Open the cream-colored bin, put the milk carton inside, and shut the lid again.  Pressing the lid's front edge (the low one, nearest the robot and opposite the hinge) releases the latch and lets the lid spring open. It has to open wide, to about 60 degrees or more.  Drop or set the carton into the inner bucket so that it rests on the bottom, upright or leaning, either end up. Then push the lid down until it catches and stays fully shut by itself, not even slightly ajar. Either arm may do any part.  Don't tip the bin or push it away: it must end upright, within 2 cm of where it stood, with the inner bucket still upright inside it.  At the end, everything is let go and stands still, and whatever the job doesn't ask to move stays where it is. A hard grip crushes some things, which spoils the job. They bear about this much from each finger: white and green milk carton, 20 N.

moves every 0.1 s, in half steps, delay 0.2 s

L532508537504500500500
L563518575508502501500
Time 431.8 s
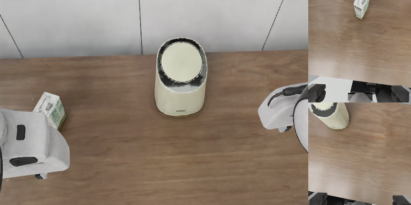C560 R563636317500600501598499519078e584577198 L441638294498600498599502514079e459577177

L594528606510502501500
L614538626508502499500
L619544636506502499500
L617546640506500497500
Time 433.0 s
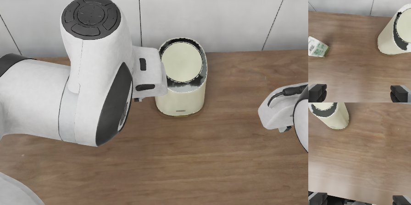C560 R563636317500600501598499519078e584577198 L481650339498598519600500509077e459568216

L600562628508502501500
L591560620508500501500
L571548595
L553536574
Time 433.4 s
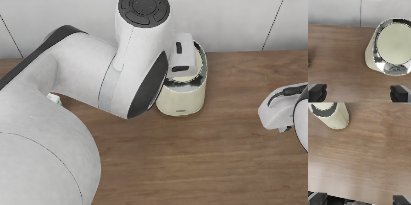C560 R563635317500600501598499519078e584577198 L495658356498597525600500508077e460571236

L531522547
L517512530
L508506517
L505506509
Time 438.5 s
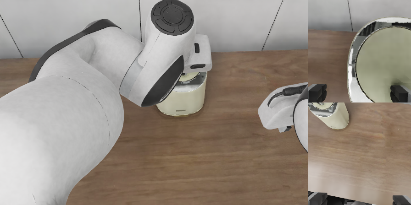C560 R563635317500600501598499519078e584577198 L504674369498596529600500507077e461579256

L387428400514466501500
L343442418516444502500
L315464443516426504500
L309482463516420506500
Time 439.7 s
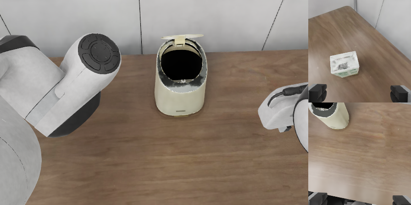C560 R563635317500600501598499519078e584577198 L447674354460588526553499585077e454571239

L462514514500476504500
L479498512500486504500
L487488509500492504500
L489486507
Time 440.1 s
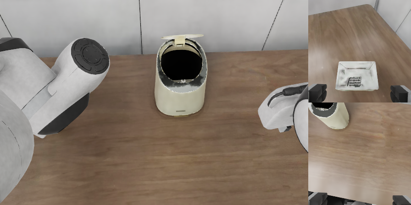C560 R563635317500600501598499519078e584577198 L438681354454587519536499593077e452573246

L491486505
L492488503
L494490503
L498494502
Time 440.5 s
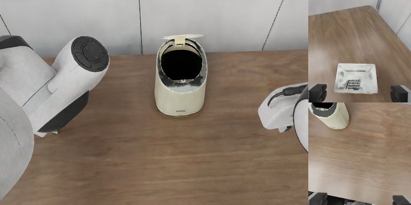C560 R563635317500600501598499519078e584577198 L437681354453586518534499594077e452574246

hold
hold
hold
hold
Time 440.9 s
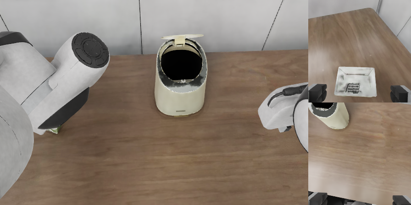C560 R563635317500600501598499519078e584577198 L437680355452586517533500594077e452574246

hold
L498506500500502498500
L496512500
L496516500500504498500
L496522500
L496524502
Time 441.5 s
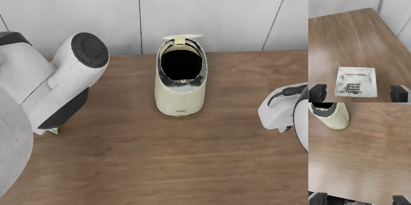C560 R563635317500600501598499519078e584577198 L436680355452586517533500595077e451574247

L494524501
L494524503
L494520503
L492520503
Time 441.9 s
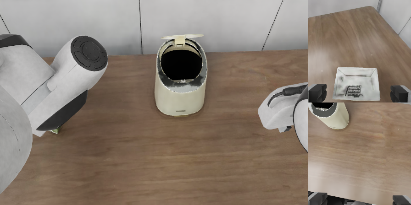C560 R563635317500600501598499519078e584577198 L436682355452586517533501594077e451574248

L492520503
L489522505
L489522505
L487522505
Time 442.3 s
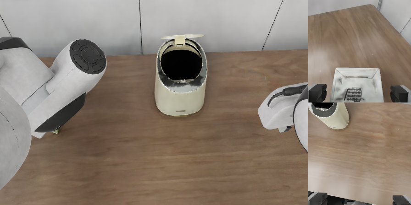C560 R563635317500600501598499519078e584577198 L435685355452586516534501594077e450575250

L487522505
L487522505
L489516505
L493510505
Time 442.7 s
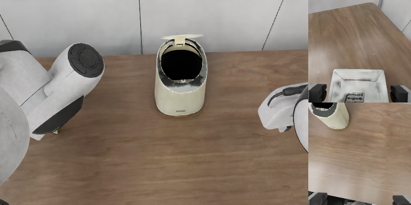C560 R563635317500600501598499519078e584577198 L434688355452586516534501594077e450576251

L495506506
L495502506
L497502506
L498502504
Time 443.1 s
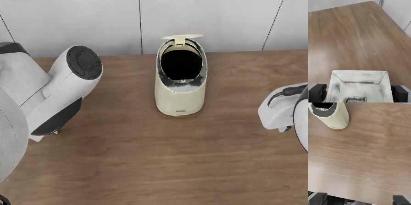C560 R563635317500600501598499519078e584577198 L433689355452586516534501594077e449576252

L500504502
hold
L504502500
L504500500
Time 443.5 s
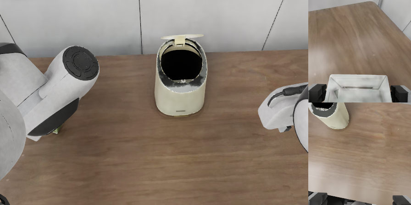C560 R563635317500600501598499519078e584577198 L432690356453586518534499594077e449577252

hold
hold
hold
hold
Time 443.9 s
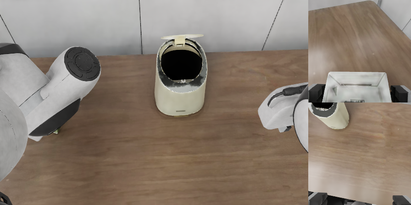C560 R563635317500600501598499519078e584577198 L432690356453586518535499594077e449577252

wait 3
L500498500498500500480
L500498500498500500480
L500498498498500500489
hold
hold
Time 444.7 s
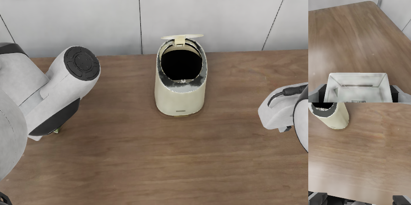C560 R563635317500600501598499519078e584577198 L432690356453586518534499594059e449577252

hold
hold
hold
hold
hold
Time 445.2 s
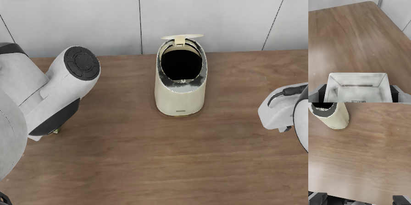C560 R563635317500600501598499519078e584577198 L432690356453586518534500594059e449577252

L502484500
L502468500
L504426500501512506500
L504388498507524513500
L530364497510540519500
L555352493514552523500
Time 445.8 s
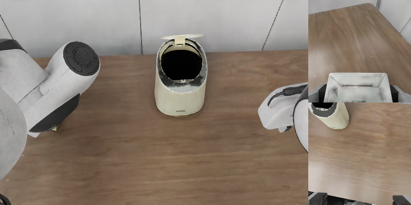C560 R563635317500600501598499519078e584577198 L432686357452586519537500593059e450576251

L592364489516564524500
L618382486516572522500
L630398485518576520500
L632408487518576518500
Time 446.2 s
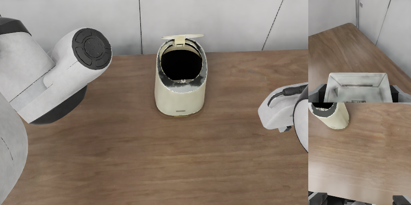C560 R563635317500600501598499519078e584577198 L441666361452580536559499581059e453571240

L634422489517570516500
L636434491517566514500
L637454494515558512500
L641472496513552509500
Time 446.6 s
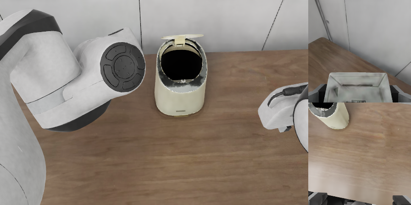C560 R563635317500600501598499519078e584577198 L462651363464572559584498554059e456569231

L641486500511544507500
L642494506509538507500
L645500514510534503500
L648508523510532501500
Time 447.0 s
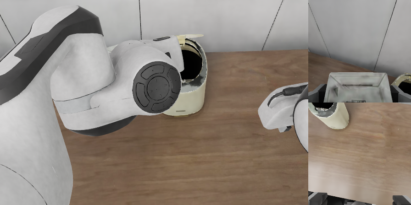C560 R563635317500600501598499519078e584577198 L481646362476567570594499534059e458569228

L640514528508530499500
L630518529506528497500
L596516526504520496500
L570514523504514496500
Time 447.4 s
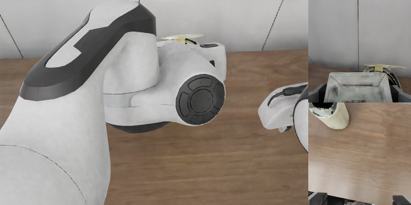C560 R563635317500600501598499519078e584577198 L505645363487563576599501515059e460570233

L539510516504508496500
L521508512504504496500
L509506507
L508506505
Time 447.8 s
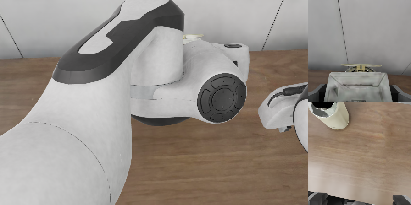C560 R563635317500600501598499519078e584577198 L515646365493563577600501508059e462571238

L508506503
L506508503
L506508503
L506506503
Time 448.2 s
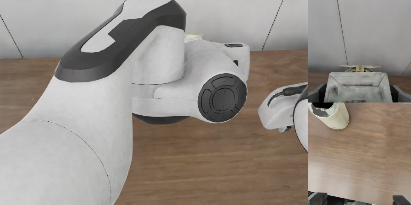C560 R563635317500600501598499519078e584577198 L515646366493562578600501508059e462571239

L506504503
hold
hold
hold
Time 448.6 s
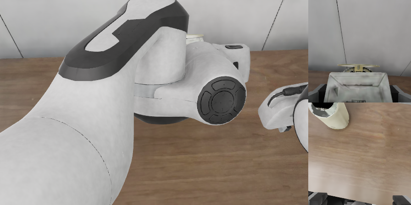C560 R563635317500600501598499519078e584577198 L516647366494562578600499508059e462572240

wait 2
L498514504
L497530508
L497544514
L496552520
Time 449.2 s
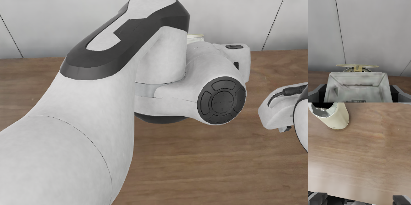C560 R563635317500600501598499519078e584577198 L517647366495561579600499507059e462572241

L495554526
L495554530
L493550529
L493548527
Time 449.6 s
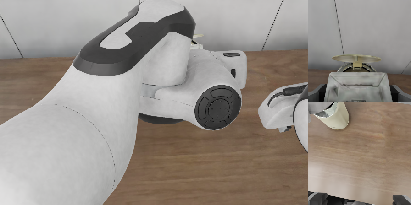C560 R563635317500600501598499519078e584577198 L517655368495562579600499507059e462574245

L493544527494500501500
L493538525490500501500
L494526520490500501500
L494522518488500503500
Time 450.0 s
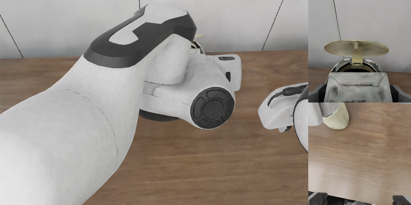C560 R563635317500600501598499519078e584577198 L516662371495563578600499507059e462576251

L494520516484500502500
L492516515484500502500
L492518515484500502500
L493518513482502500500
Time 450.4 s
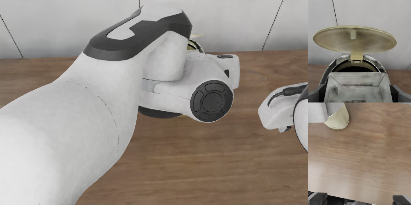C560 R563635317500600501598499519078e584577198 L517666373495566575600499508059e462578255

L493518511484502500500
L495516510484502500500
L497514508486502501500
L499510506488502501500
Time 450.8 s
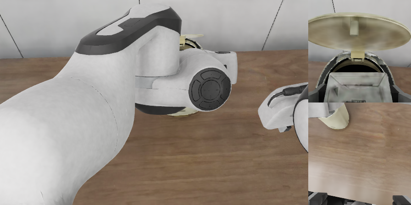C560 R563635317500600501598499519078e584577198 L516668375495570571600499508059e462580257

L498504504490502501500
L498502502492502501500
L496500502494502501500
hold
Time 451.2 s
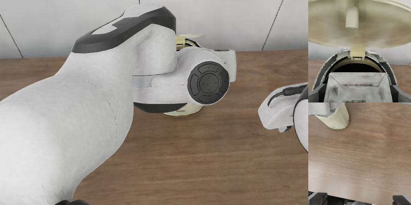C560 R563635317500600501598499519078e584577198 L516670376495573568600499508059e462581259

hold
hold
L500502500498500502518
L500502498498500500518
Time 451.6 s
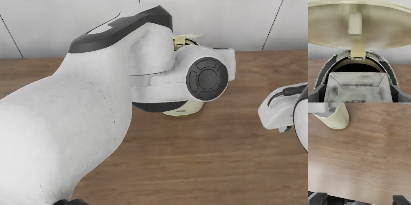C560 R563635317500600501598499519078e584577198 L515669376495574567600499507059e461581259

L502502498500500500513
hold
hold
hold
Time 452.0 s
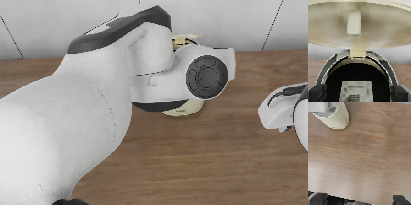C560 R563635317500600501598499519078e584577198 L516670376496575566600500507077e461581259

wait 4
L498466484498500500500
L497430468496500502500
L492388455490500501500
L482354442484498502500
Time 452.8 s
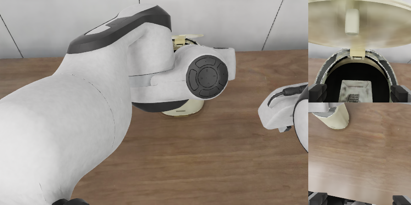C560 R563635317500600501598499519078e584577198 L516670376496575566600499507077e461581259

L464338438476498504500
L450336437470498503500
L439360464470500503500
L436384498470500503500
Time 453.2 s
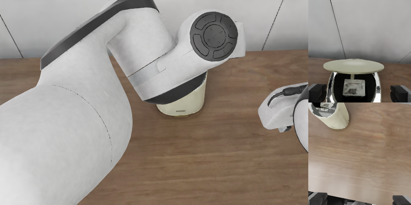C560 R563635317500600501598499519078e584577198 L517653373498581559600498507077e461576250

L441430550474500501500
L451470592474500497500
L465522611480502494500
L476562618483502492500
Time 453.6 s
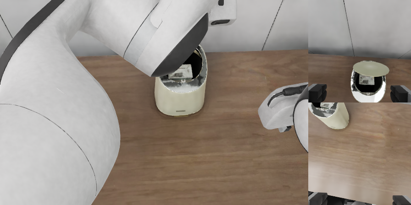C560 R563635317500600501598499519078e584577198 L508633370495589546600502508077e461572240

L490598585487502493500
L497614548488502497500
L505598494492502499500
L508574457
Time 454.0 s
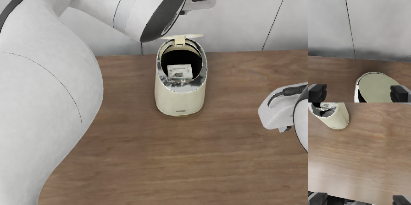C560 R563635317500600501598499519078e584577198 L502641384498593536600499508077e458578255

L505550426500502504500
L501536406
L496540403497496506500
L491548405494494503500
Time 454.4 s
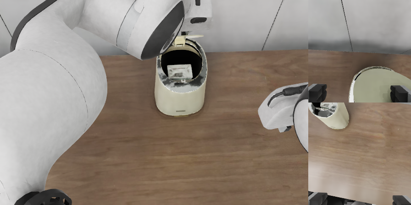C560 R563635317500600501598499519078e584577198 L504655382500595531600498505077e457581260

L492558423494494501500
L492566443494494499500
L493564465498494498500
L492560481500494498500
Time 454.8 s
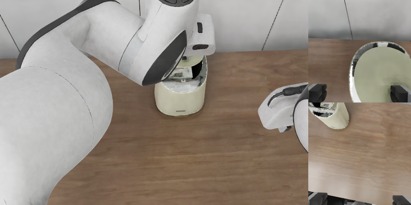C560 R563635317500600501598499519078e584577198 L505663373498596528600500505077e458578255

L493548491502494500500
L494544497502494500500
L494534499502494502500
L494528499504496502500
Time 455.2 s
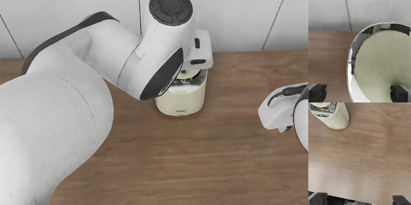C560 R563635317500600501598499519078e584577198 L505671369499597526600499505077e458579256

L494520499504496504500
L494514497504496504500
L494510497504496504500
L494510497504496502500
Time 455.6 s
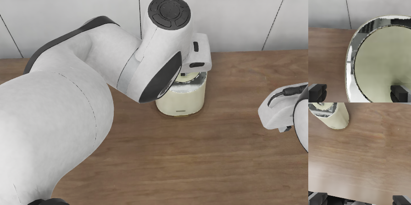C560 R563635317500600501598499519078e584577198 L504674369500597525600499506077e458580258

L494510497504496502500
L494510497504496502500
L494508497
L494506497
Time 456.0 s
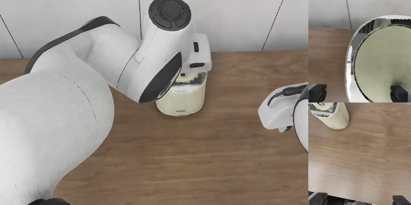C560 R563635317500600501598499519078e584577198 L504675369500597526600499506077e458580258

L494506495
L494506495
L496482496
L496458498
L497426486
L498394476
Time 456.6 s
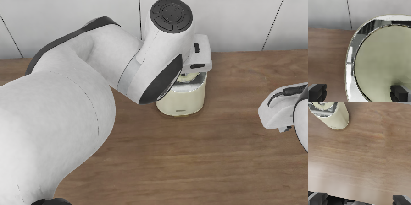C560 R563635317500600501598499519078e584577198 L504675369499596527600499507077e458580257

L500378456
L504376438
L502400438
L500428442
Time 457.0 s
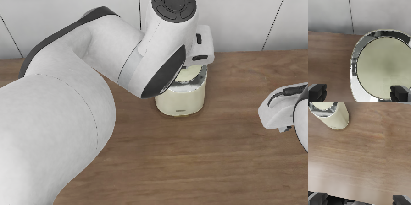C560 R563635317500600501598499519078e584577198 L504667369498596528600500509077e459578254

L497460453
L495480465496504500500
L497488474494504497500
L498490480494504497500
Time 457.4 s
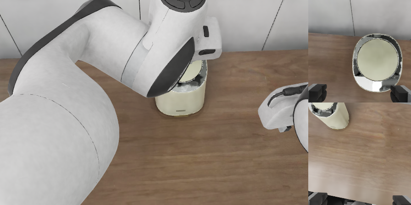C560 R563635317500600501598499519078e584577198 L505655363496596529600501509077e460573245

L498486482496504498500
L498486482496504498500
L498484484
L495486485
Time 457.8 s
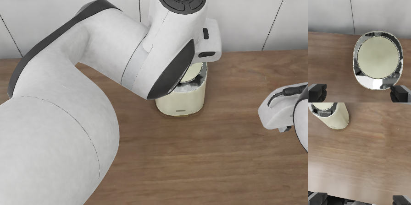C560 R563635317500600501598499519078e584577198 L505656362497596528600501509077e460573244

L497490490
L499496494
hold
L502504502
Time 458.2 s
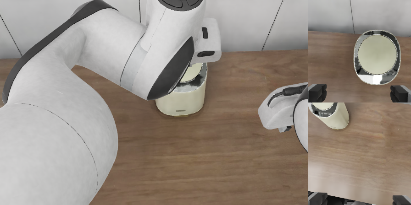C560 R563635317500600501598499519078e584577198 L505653360498596527600500508077e460572242

L502504504
L502504504
L502502504
L502502504
L502502504
L502502504
L502502504
L502502504
L502502504
L502502504
L502502504
L502502504
L502502504
L502502504
L502502504
L502502504
hold
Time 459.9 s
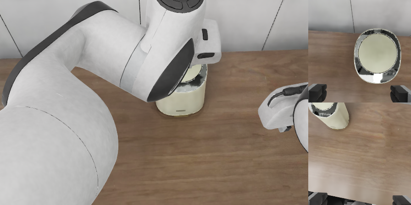C560 R563635317500600501598499519078e584577198 L505654360497596527600501508077e460572241

hold
hold
L500496502
hold
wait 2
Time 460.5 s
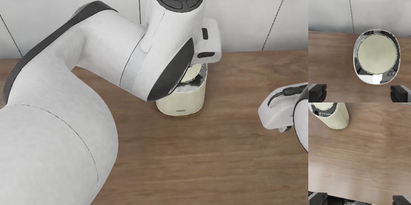C560 R563635317500600501598499519078e584577198 L505654360498596528600500508077e460572241

done
